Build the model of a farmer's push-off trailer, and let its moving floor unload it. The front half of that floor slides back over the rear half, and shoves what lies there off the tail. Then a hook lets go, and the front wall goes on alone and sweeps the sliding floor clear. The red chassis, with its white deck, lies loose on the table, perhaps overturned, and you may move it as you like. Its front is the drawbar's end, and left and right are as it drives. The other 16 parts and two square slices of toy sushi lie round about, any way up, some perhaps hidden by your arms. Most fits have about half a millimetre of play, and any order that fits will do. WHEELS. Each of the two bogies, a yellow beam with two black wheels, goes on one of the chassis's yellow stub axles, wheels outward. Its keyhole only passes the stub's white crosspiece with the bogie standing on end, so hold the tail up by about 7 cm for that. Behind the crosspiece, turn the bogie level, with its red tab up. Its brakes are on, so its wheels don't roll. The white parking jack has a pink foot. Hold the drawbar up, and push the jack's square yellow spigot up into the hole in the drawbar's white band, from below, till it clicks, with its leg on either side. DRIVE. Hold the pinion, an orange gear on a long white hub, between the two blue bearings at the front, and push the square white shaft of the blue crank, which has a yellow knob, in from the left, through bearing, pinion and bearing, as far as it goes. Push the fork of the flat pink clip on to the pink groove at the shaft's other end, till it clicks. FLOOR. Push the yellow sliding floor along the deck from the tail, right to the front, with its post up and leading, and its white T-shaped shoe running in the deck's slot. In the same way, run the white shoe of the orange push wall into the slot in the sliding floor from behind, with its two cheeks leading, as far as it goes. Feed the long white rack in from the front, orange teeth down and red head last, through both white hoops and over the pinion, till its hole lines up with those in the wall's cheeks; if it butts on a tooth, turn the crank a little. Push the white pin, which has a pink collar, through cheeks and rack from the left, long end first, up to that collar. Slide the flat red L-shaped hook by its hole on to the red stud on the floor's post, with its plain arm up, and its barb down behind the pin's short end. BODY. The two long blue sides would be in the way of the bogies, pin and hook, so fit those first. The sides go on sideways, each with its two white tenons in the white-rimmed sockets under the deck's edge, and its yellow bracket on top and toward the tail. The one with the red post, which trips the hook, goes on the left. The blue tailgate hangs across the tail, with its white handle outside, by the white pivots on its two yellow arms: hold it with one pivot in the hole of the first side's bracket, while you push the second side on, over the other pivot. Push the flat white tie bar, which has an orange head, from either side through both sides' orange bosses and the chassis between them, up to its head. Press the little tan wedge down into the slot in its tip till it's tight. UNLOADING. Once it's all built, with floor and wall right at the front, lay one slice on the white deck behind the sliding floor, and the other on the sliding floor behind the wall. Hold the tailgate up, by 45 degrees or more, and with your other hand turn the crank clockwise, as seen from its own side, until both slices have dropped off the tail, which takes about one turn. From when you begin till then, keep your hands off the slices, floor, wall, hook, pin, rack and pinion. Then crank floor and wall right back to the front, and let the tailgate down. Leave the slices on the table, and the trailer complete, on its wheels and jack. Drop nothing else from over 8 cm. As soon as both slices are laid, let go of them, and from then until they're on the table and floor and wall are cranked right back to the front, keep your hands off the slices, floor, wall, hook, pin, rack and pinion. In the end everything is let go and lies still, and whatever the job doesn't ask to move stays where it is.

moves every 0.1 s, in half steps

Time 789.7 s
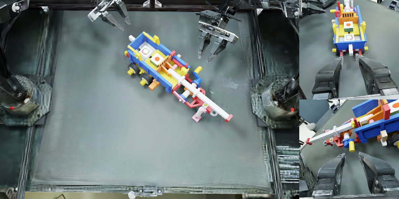C569 R547721371456546423434541563029 L480712400566550444434503425027

L499516491495500503500
L498516489495500503500
L497516490493500504500
L499512494
L497506495
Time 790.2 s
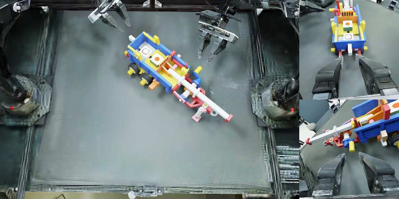C569 R547721371456546423434541563029 L479713399565550443433501425027

L498504497
hold
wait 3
R497504499 L504504495
R496506493 L506506494499500498500
